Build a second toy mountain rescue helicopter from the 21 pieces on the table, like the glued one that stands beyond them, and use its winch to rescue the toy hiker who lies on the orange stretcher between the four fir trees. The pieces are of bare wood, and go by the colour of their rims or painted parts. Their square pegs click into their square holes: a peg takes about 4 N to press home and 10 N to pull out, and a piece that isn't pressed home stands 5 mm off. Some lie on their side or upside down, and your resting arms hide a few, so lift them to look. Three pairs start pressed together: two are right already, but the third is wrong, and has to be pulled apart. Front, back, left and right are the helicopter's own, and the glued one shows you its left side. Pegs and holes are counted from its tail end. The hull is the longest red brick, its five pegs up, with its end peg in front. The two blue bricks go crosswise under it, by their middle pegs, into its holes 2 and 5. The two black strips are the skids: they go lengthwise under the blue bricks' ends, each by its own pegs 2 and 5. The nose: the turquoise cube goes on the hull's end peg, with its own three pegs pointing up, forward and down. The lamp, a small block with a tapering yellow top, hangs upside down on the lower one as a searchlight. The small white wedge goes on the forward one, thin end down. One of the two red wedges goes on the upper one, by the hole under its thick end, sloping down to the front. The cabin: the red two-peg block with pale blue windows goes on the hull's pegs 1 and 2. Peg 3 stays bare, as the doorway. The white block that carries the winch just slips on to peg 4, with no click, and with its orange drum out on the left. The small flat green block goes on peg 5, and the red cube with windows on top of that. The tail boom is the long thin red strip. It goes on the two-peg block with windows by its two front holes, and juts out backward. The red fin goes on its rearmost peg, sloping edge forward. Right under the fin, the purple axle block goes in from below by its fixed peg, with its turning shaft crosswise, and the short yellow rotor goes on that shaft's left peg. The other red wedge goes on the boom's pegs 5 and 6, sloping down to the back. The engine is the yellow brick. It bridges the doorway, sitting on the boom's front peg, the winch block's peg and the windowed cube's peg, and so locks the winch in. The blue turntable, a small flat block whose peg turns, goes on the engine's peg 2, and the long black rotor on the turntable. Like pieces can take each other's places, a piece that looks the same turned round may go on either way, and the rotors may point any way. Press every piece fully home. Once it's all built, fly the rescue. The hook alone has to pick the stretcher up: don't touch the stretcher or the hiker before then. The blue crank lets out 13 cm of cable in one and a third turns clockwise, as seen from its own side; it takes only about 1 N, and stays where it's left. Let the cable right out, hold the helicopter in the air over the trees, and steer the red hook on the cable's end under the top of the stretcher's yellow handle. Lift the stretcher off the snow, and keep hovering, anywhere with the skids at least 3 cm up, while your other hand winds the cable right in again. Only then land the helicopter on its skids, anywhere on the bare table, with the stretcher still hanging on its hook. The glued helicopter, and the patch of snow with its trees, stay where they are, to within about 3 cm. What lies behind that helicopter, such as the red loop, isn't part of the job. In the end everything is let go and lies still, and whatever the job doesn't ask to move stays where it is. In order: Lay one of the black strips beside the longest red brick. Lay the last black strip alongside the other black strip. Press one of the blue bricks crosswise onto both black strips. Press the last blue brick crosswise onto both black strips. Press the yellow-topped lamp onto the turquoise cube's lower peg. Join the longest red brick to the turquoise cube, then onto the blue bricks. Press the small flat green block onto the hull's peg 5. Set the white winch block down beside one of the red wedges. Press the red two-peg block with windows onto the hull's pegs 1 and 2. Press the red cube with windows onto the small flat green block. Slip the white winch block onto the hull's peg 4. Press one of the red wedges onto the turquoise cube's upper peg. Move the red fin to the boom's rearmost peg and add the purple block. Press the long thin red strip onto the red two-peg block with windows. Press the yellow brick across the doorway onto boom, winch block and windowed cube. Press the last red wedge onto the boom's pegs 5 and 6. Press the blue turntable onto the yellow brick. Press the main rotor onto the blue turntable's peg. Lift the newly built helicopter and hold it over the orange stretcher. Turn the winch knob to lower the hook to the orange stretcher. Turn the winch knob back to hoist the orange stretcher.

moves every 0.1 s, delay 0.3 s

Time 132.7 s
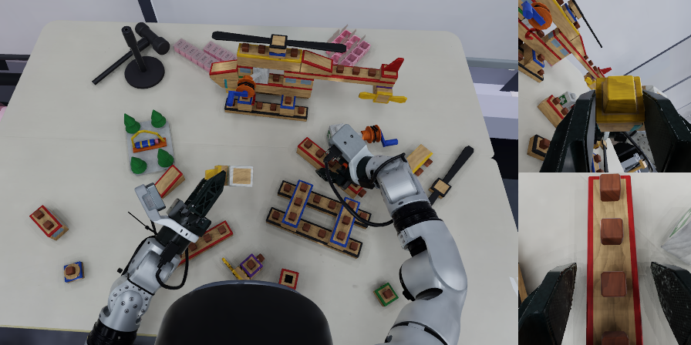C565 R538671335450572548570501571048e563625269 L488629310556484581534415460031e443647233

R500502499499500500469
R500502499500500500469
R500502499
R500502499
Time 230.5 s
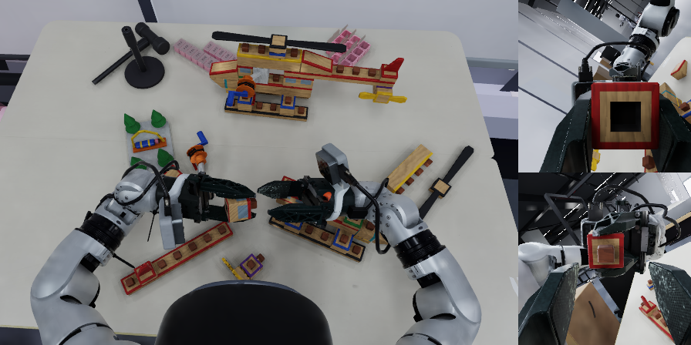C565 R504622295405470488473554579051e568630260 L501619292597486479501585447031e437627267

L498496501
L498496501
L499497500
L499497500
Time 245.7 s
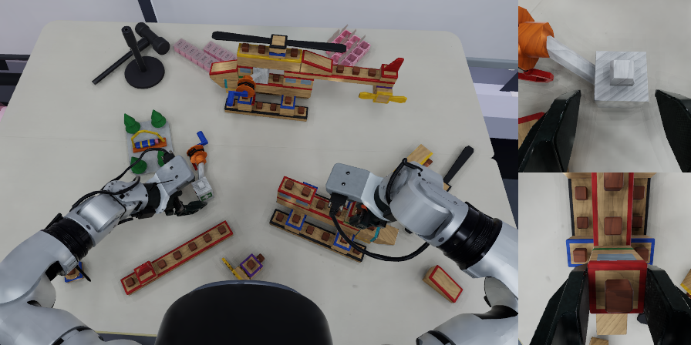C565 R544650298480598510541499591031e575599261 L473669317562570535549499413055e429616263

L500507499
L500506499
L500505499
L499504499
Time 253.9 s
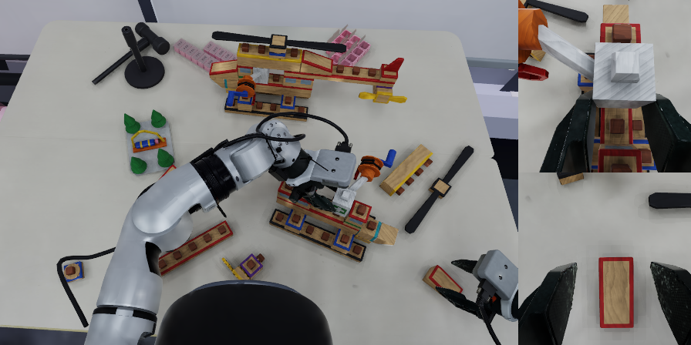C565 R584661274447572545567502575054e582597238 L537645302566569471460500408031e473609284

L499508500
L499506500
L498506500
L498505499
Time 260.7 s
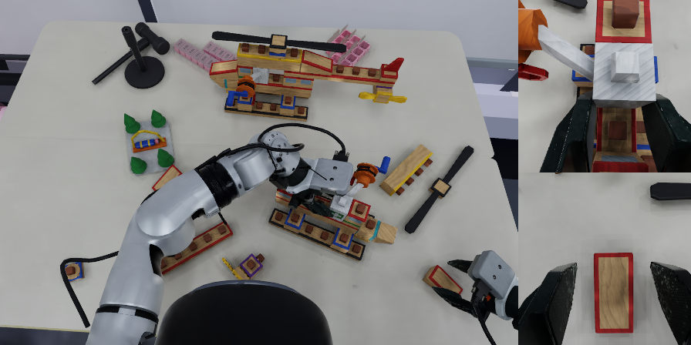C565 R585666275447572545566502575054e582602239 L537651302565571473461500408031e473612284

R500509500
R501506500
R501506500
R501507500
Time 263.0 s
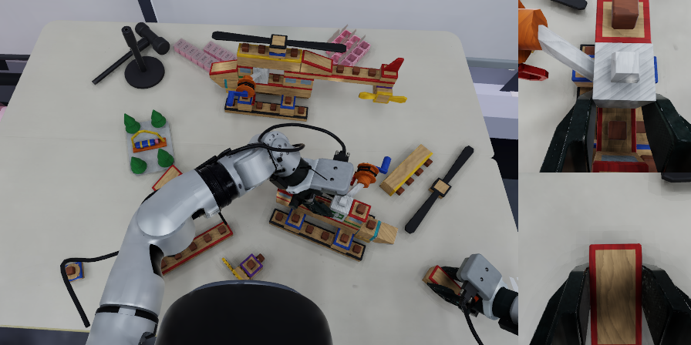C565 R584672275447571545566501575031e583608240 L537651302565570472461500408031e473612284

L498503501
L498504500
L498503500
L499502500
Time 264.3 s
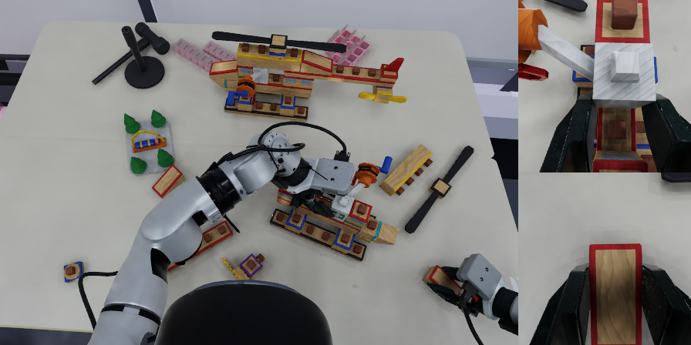C565 R584672275447572546566501575031e583607240 L537651302565570472461500408032e474616283

R498467523500496501490 L490485502499501499500
R498470526499496501490 L490482502498500497500
R498472528499496501490 L491481501498500496500
R496471527499495500490 L493481499495497492481
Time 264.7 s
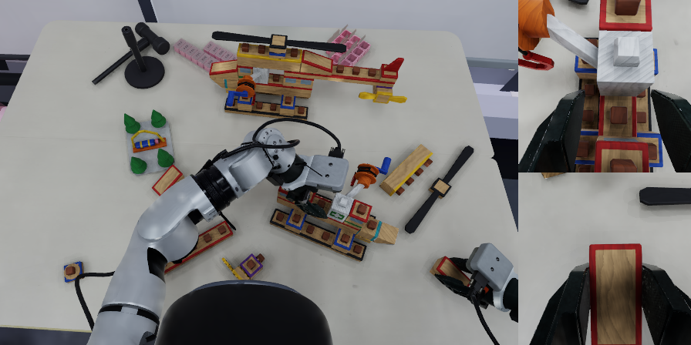C565 R585664279447572546566501575031e582602240 L535650304565571473462500408049e472616283

R494469528500494500490 L495482497493495488481
R492473523500494500490 L497484496493495487488
R487475519500493500490 L498484496492494485500
R479474517500491500490 L497483496491492483500
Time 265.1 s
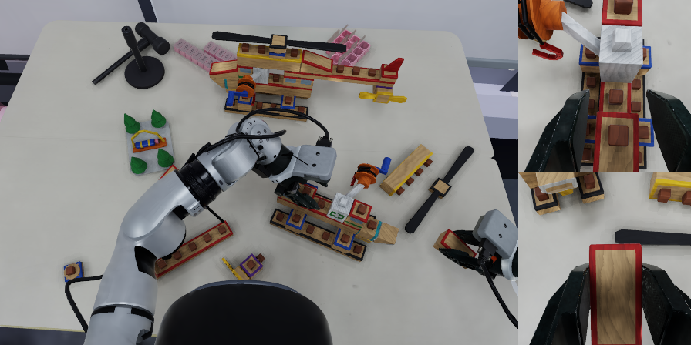C565 R584655289444571542562502578031e582599242 L530645305569567473465499406037e467615284

R471472517500490500490 L494482496490489481500
R470472515500489500490 L494480496490489481500
R465478506501490500490 L492479496491488482500
R460483499501490500490 L490479498491488483500
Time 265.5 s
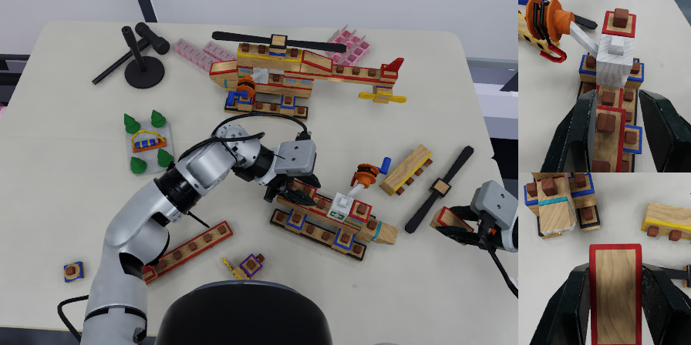C565 R580647296441572537556503583031e581597244 L528642305581553475474494404031e460620282

R467489496501492500490 L492483498494492487500
R466495493502493501490 L491484498495492488500
R465499488503494500490 L487485498495490489500
R465499487503494501490 L486486498495490490500
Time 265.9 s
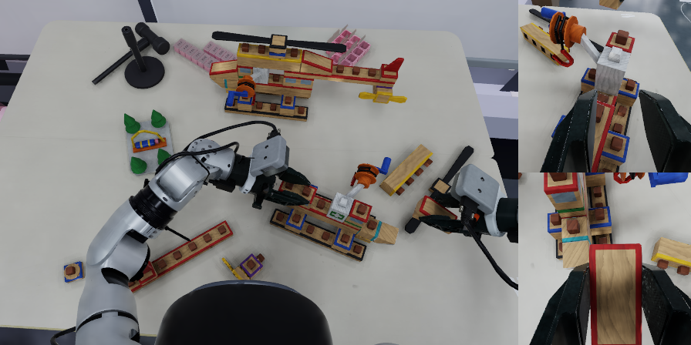C565 R569641298438572531548504588031e581593242 L524638304592534483487487402031e452626277

R472506491502495501490 L481484496495489489500
R481512495502496501490 L475484495494486488500
R488508498502497500490 L466485492494483490500
R491500501503496500490 L465484489495482493500
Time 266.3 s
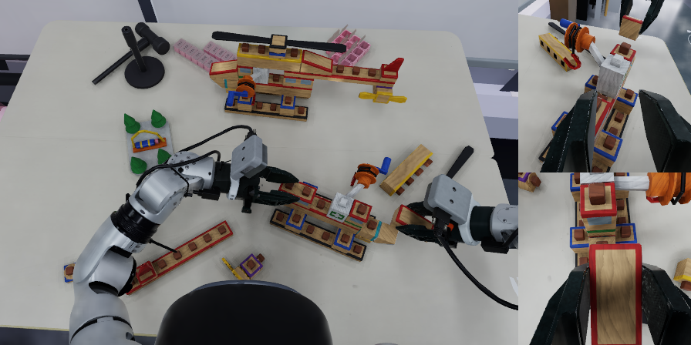C565 R560642294437572528544504590031e580591238 L519635305597524494499482402031e446630271

R494495502503497500490 L474486490498487496500
R495495503503497500490 L476489485499489500500
R495494502503497500490 L473494482499488504500
R495494502503497500490 L474497481498489505500
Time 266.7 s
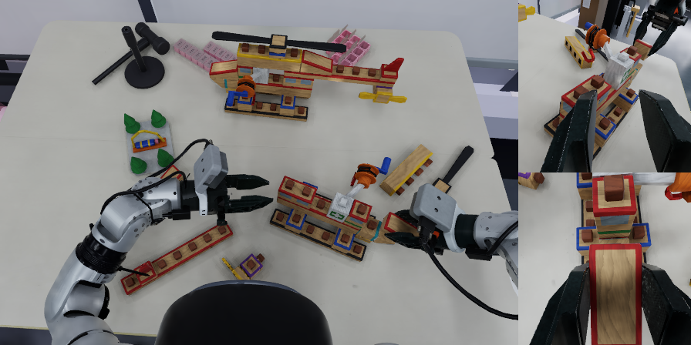C565 R557646292437572528544504590031e580591238 L507633303598517514518474405031e436633261

R496495502502497500490 L474499482499490506500
R498496502 L471505483499489508500
R499498501 L474506485499490508500
L474506490500490507500
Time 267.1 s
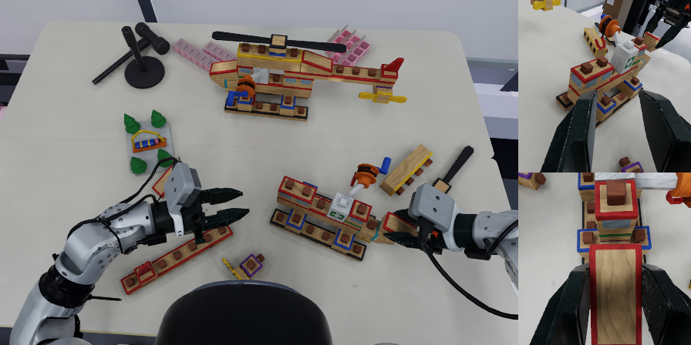C565 R556645292436572528543503590031e580591238 L497632298593523528533474409031e429631250

L469510494499489506500
L464514495499488507500
L463513495501490510500e496485469
L463514494502493512500e497484471
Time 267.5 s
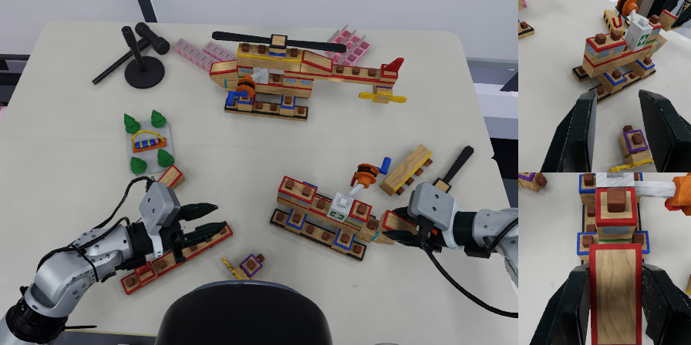C565 R556645293436572527541502591031e580591238 L487636294586533539547476415031e424627239

L462515492501494513500
L474509496501496508500
L474510493500498511500
L472513488499501513500
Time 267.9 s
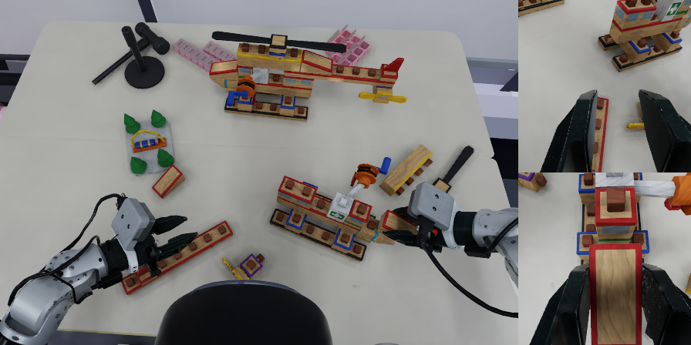C565 R556645293436572527541502591031e580591238 L474642291577543548559482422031e423623228

L469516485498501514500
L473513486499504514500
L478511486498505512500
L482510486498506511500
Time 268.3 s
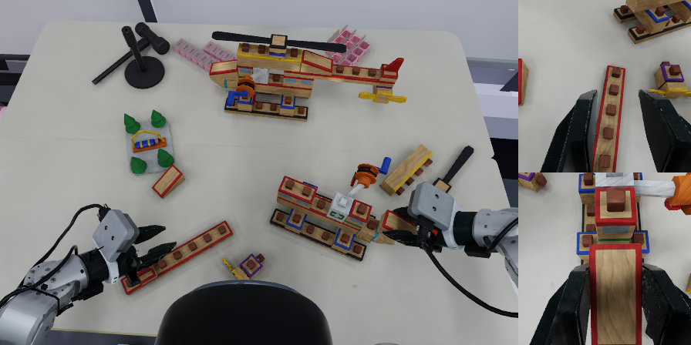C565 R556645293436572527541502591031e580591239 L465646288570553549562489422031e423620222

L485509488498505509500
L490507492498503506500
L492506492497503504500
L493506492497503504500
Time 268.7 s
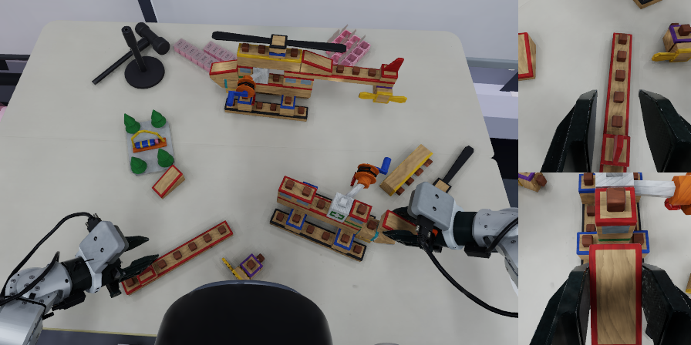C565 R556645293436572527541502591031e580591239 L458649284565562544558498419031e423617219

L492507491497503504500
L492507491497503504500
L492506491497503504500
L492506491497503504500
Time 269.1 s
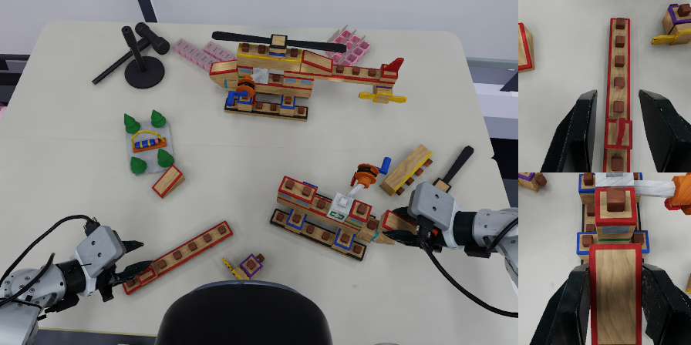C565 R556645293436572527541502591031e580591239 L456650282563566541555500416031e423615218

L494505493497502503500
L496504495498501502500
L497503496
L497503496
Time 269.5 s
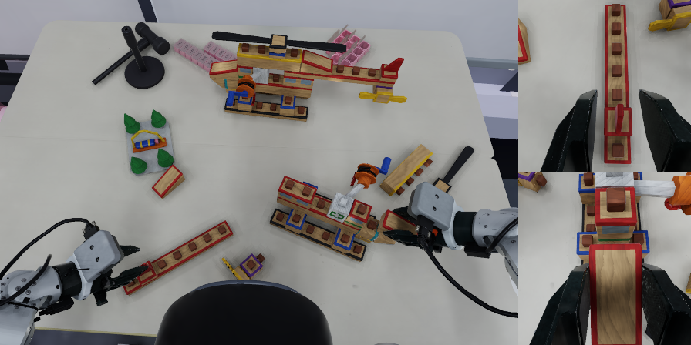C565 R556645293436572527541502591031e580591239 L454652280562569538551501414031e423614217

L498503497
L498503497
L498502498
L499501498
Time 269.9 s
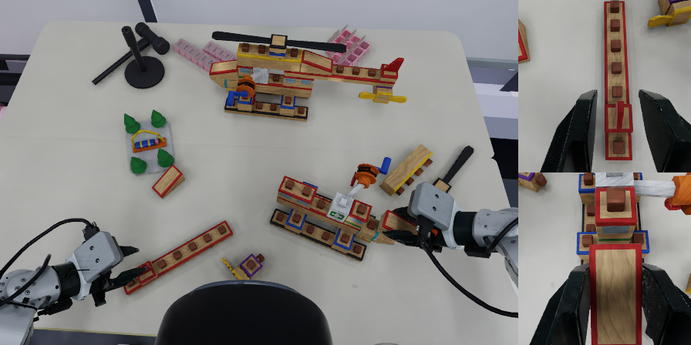C565 R556645293436572527541502591031e580591239 L454652280561570537550502413031e423614217

hold
hold
hold
hold
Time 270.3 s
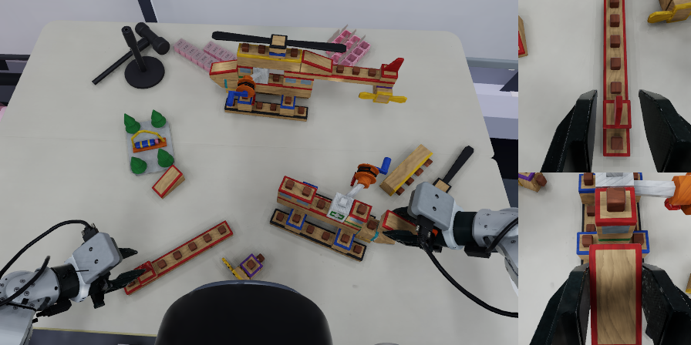C565 R556645293436572527541502591031e580591239 L453652279561571536551501414031e423614217

R496502503
R492504505501500500490
R492504505
R492504503
R492504503
R492504503501500499490
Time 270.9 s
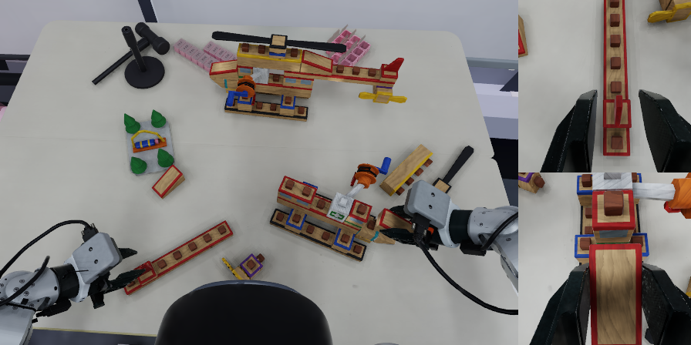C565 R555645294436572528542502591031e580592239 L453652279561571536551501414031e423613217

R493503503
R495504501
R497506501
R498505500
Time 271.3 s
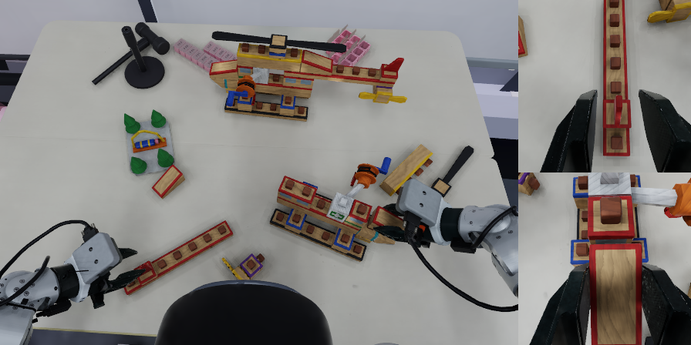C565 R553647295437572529542501591031e581593241 L453652279561571536551501414031e423613217

R498503499
R499501499
R499501498
R499501498
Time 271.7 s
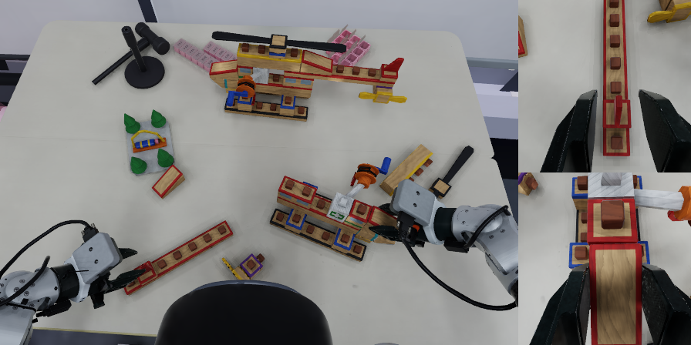C565 R552648296437572529542500591031e581593241 L453652279561571536551501414031e423613217

R499501498
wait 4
R500500500501500501490
R499500500
hold
R499500500
R499501500
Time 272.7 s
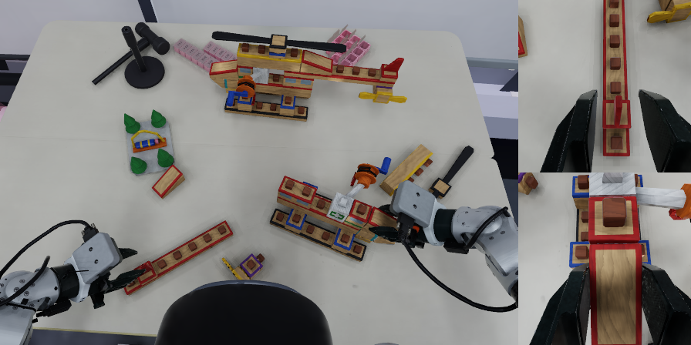C565 R552649296437572529542500591031e581593241 L453652279561571536551501414031e423613217

hold
R500502500
R499502500
R499503500
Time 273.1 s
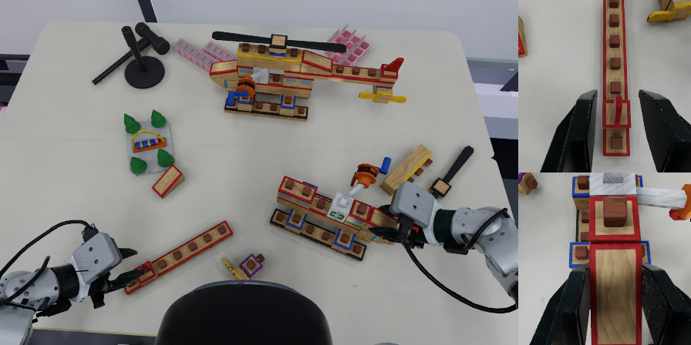C565 R552649296437571529542500591031e581593241 L453652279561571536551501414031e423613217

R499503500
R500503499499499501490
R500503499
R501503499499500499490
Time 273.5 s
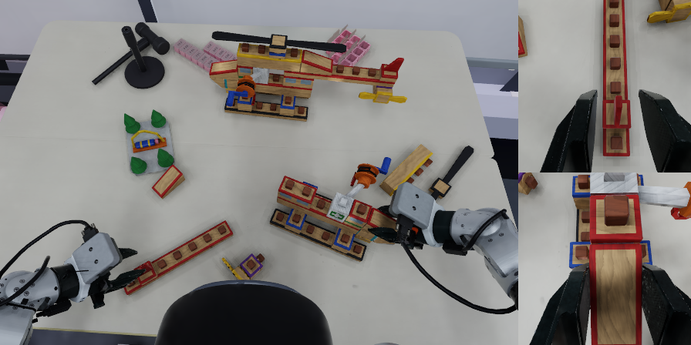C565 R551649295436571529542500591031e581593241 L453652279561571536551501414031e423613217

R502504499
R502504498
R501503499
R500503498
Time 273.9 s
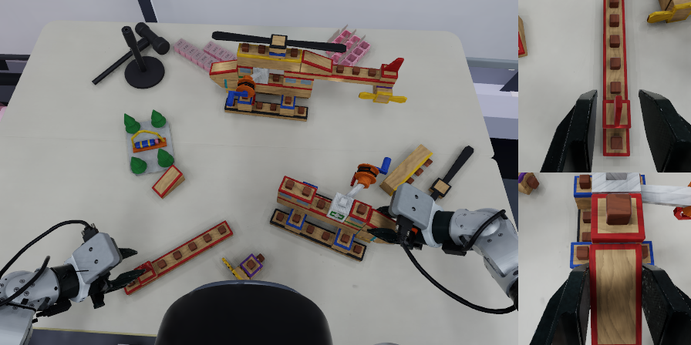C565 R551650295436571529541500591031e581594242 L453652279561571536551501414031e423613217

R501503498
R501503498
R501502499
R500502498
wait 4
R502505499498500499490
R503511498
R503513496497500499490
R505514495497501498490
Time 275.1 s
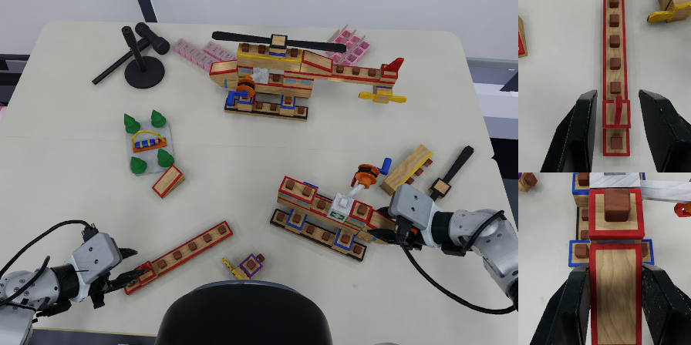C565 R552651295436572529542501591031e581594242 L453652279561571536551501414031e423613217

R505513495497501497490
R504512495499500496490
R504512495496501496490
R503511496493501496490
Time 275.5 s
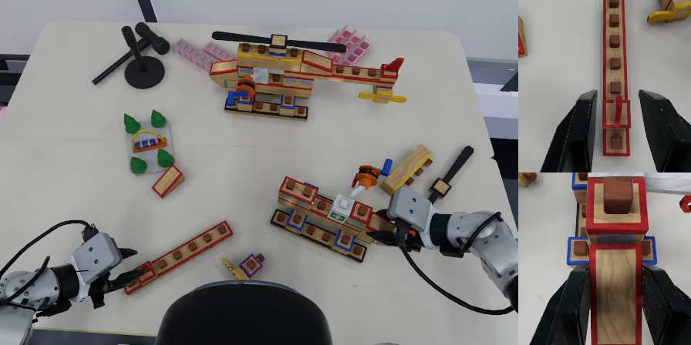C565 R552652295436572528541501591031e581595242 L453652279561571536551501414031e423613217

R504511496493502499490
R504511495495502502490
R503510495497502501490
R503510496497502498490
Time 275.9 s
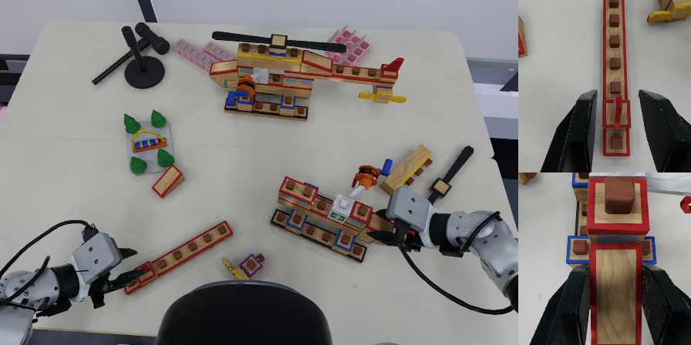C565 R552652295437573527540500592031e581595242 L453652279561571536551501414031e423613217

R500505499499501499490
R498500502501501500490
R497497503501501501490
R496495503501501502490
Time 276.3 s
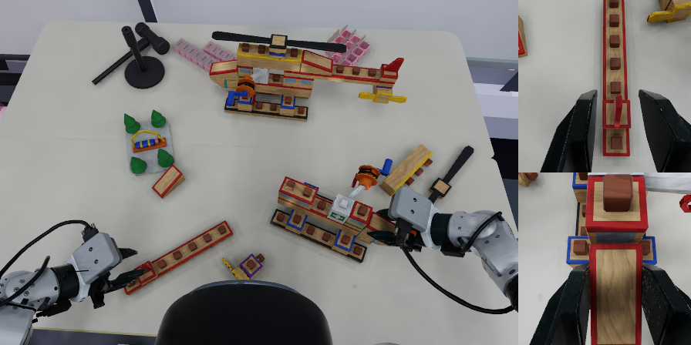C565 R552652295436571528540501592031e581595243 L453652279561571536551501414031e423613217

R497496503
R498497503
R499497503
R499498503
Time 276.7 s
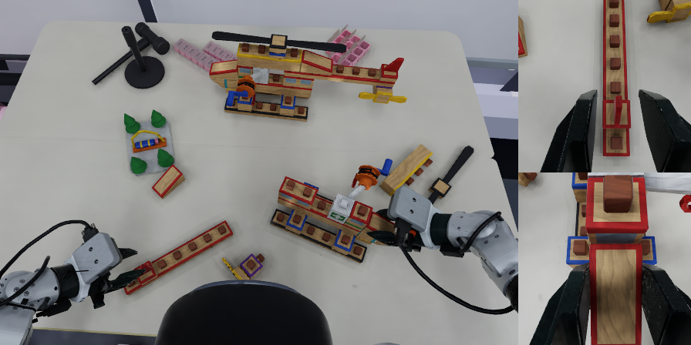C565 R552652295436572528541501591031e581595243 L453652279561571536551501414031e423613217

R498498503
R498497503
R498498502
R498498502
R498498502
R498498502
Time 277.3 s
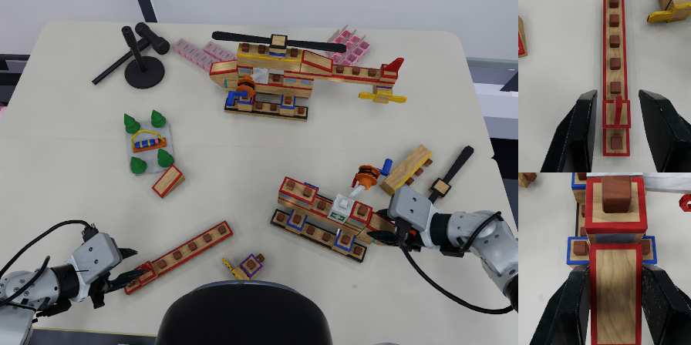C565 R552652295436572528541502591031e581595243 L453652279561571536551501414031e423613217

R498498502
R498498501
R499498501
R499498501
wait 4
Re502506496
Re505517490
R500498503e507530486
R499494505503498498490e507540485
R501493506503499498490e504541487
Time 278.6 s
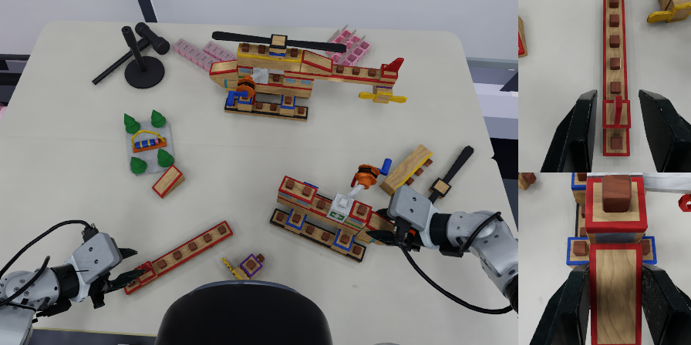C565 R552652295435570529542502591031e581596242 L453652279561571536551501414031e423613217

R506505496497500496490e505541486
R505495503502500496490e503534487
R516505496497502492490e503531485
R513496504503503493490
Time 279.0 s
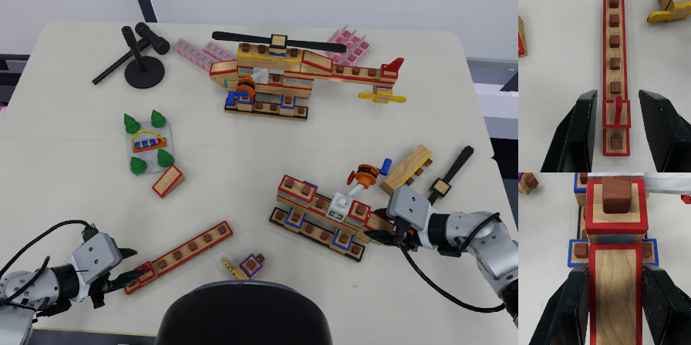C565 R549651296432567529541501591032e582600240 L453652279561571536551501414031e423613217

R521506496498504489490e502520487
R512505497499502493490e503531486
R511501501501503495490
R513500501499502492490
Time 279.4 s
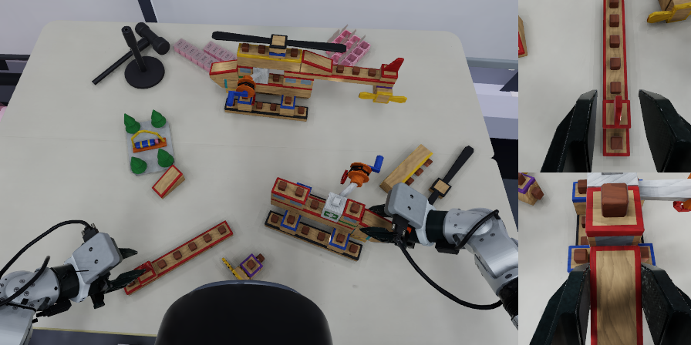C565 R549651296431567528539502592031e582602240 L453652279561571536551501414031e423613217

R507502500499502496490
R505504498498501497490
R504504498
R504504499
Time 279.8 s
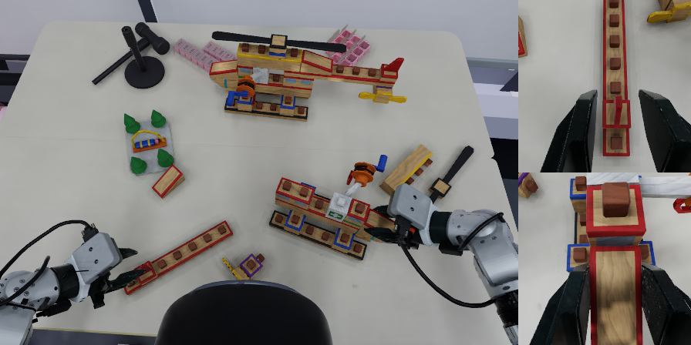C565 R550651296434569530541500591031e583609237 L453652279561571536551501414031e423613217

R502503499
R502502499
hold
hold
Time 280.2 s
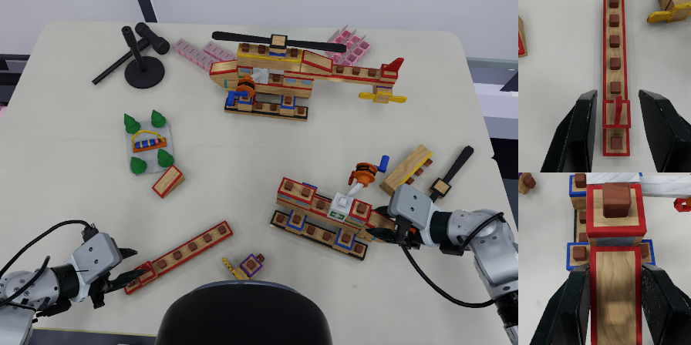C565 R551651296435570529541500591031e583609237 L453652279561571536551501414031e423613217

hold
R500500499500500500519 L501494500499502495500
R500500500500500500519 L503488500499504490500
R500494500501500501516 L510483503499508486500
R499488500 L518482505499511484500
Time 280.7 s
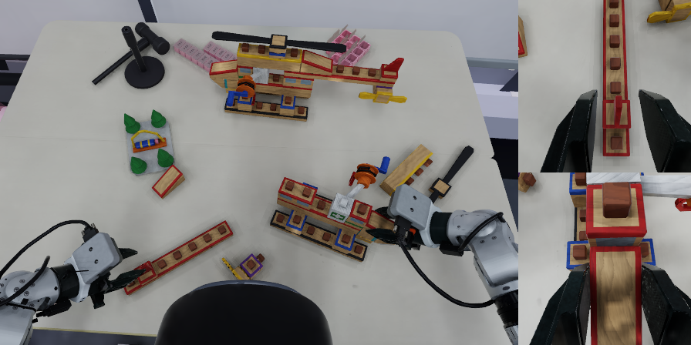C565 R551652296435571529542501591032e583609237 L453652279561571536550500414031e423614217

R500480498 L528488504496516487500
R499475498 L534495503493518490500
R498473494501501503500 L533501499491519498500
R498473492502502504500 L529505496490518504500
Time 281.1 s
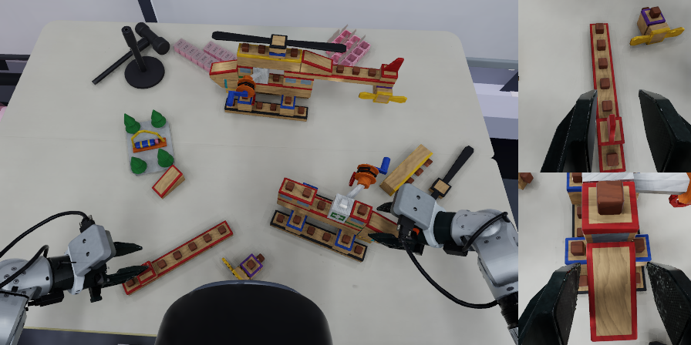C565 R553650296437572530543500590049e583607236 L457647280574561527540492409031e422614222

R498474487503504505500 L519508494489515511500
R498473485505506505500 L512509492490512514500
R500477480505508505500 L502510491490507518500
R502479477505508503500 L496511491491504520500
